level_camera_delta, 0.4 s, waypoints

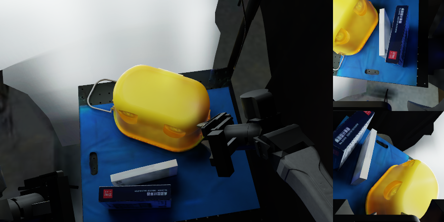R 93 761 280, -79 60 14, -28 -56 78, 42. L -241 722 108, 45 83 33, 22 25 -94, 67. Camera 929, 0 91 41, 100 0 0

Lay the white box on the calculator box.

R433515452472519466499 L513505483498508506501
